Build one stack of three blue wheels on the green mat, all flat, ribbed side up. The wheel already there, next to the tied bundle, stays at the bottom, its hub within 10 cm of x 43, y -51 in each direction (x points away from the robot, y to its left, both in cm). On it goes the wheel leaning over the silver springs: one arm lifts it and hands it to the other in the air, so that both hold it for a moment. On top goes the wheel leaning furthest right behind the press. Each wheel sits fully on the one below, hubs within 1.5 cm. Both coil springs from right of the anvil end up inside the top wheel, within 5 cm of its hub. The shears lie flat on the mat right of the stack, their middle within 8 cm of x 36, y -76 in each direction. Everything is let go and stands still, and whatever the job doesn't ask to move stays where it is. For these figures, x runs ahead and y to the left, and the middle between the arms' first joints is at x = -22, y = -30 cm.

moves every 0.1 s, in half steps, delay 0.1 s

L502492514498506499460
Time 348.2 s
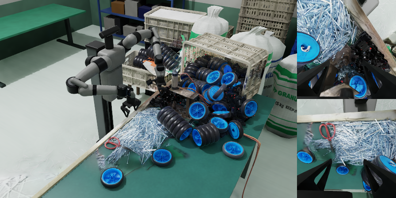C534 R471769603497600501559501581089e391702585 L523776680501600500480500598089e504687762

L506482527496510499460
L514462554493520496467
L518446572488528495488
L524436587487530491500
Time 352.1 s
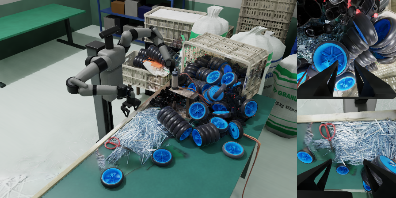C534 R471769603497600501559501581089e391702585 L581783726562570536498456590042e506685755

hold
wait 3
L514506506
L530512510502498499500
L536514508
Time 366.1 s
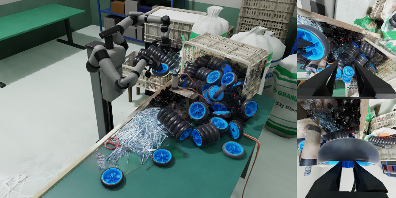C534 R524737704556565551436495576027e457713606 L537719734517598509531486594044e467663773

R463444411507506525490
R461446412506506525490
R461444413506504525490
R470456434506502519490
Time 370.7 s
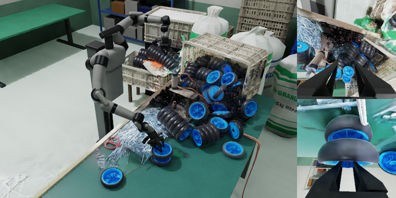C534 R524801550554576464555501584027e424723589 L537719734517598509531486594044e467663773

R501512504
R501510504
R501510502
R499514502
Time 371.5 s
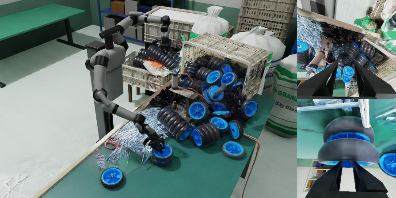C534 R525804549553577464555501584027e427725591 L537719734517598509531486594044e467663773

R495518506
R495518506
R497514503
R497510505
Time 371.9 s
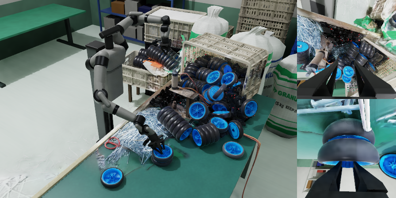C534 R525806549553577464555501584027e427726591 L537719734517598509531486594044e467663773

R495510506
R495510506
R495510506
R495510506
R495510506
R495510506
R494510508
R490510509
R488510508
R490510509
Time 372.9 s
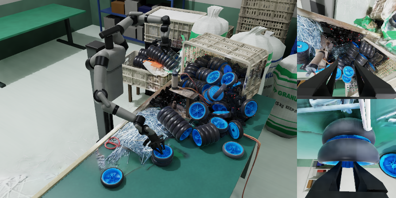C534 R525806550554576465555500584027e427726591 L537719734517598509531486594044e467663773

R492510507
R492504502
R496500499
R496500499
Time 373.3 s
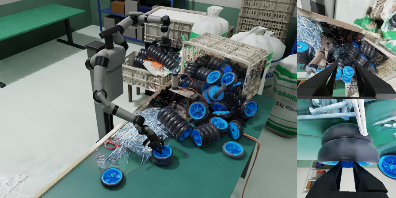C534 R524807551554577465554499584027e426726591 L537719734517598509531486594044e467663773

hold
hold
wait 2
R499500498500500500518
R499500498500500500518
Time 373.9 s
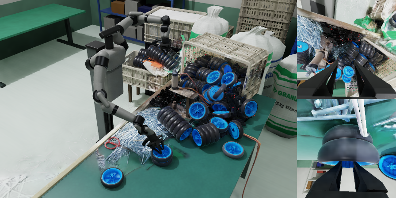C534 R524807551554577465555500584027e426726591 L537719734517598509531486594044e467663773

R500500500500500500516
hold
hold
hold
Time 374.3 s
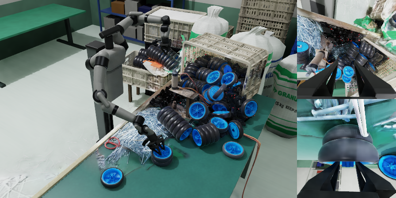C534 R524807551554577465555500584043e425726591 L537719734517598509531486594044e467663773

hold
R500490500
R500478500
R502454501
R506432500
R524424516503500497500
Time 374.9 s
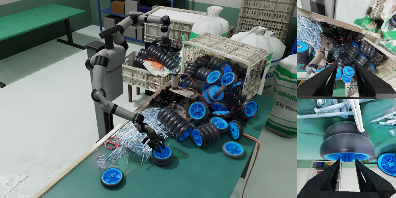C534 R524802552554577466555499584043e424724590 L537719734517598509531486594044e467663773

R537428533507500496500
R554434555511500495505
R563434564512500492505
R572430572514500490500
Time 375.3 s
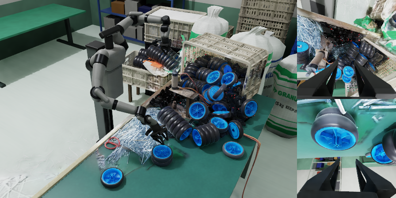C534 R530790559555578469556493583046e424719588 L537719734517598509531486594044e467663773

R574430574514498490500
R571430570514498492500
R572430572514500492500
R572428574514500492500
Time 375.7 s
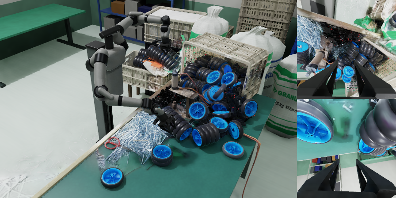C534 R543778572558578477556482581048e430718589 L537719734517598509531486594044e467663773

R573430576514498492500
R570432573512498492500
R569434569512500492500
R551450551510500493500
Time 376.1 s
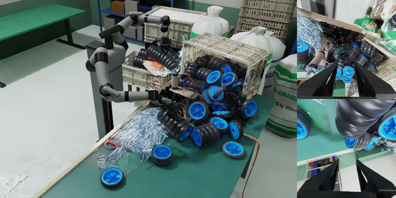C534 R556765587562577484555472579048e438717592 L537719734517598509531486594044e467663773

R539462538507500494500
R519482515
R509490502
R504494499
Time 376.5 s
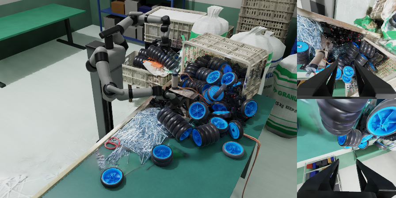C534 R562760593564576487553468578048e443716594 L537719734517598509531486594044e467663773

R504494499
R504494499
R504494499
R502494501
R502496501
hold
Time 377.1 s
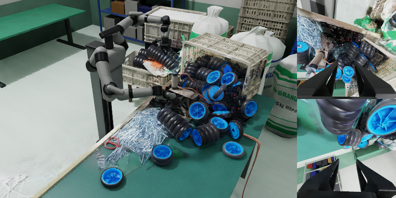C534 R562759593564576487554468578048e443716594 L537719734517598509531486594044e467663773

hold
hold
R509504508504498499500e506508505
R530518531510498491500e521532521
